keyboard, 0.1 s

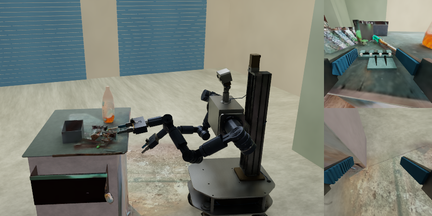R -162 1270 2440, -75 66 -5, -4 4 100, 92. L -259 805 1817, -97 16 -19, -19 0 98, 75. Base. Camera 820, 0 34 94, 100 0 0

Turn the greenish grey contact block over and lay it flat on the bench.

L> x6
